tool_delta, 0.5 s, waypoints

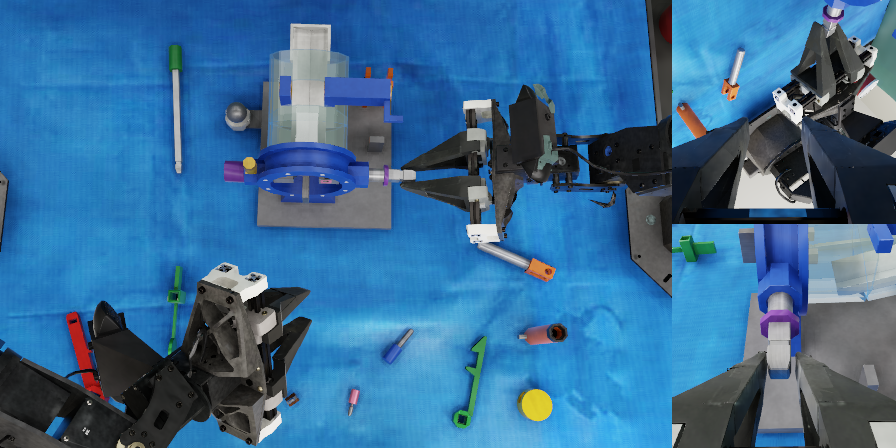R 102 707 205, -96 28 0, 1 4 100, 11. L -21 607 50, 54 64 55, -6 -62 78, 23. Camera 809, 2 98 21, 100 -2 0

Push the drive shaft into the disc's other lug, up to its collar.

R503501510500500500489 L500500500500500500499
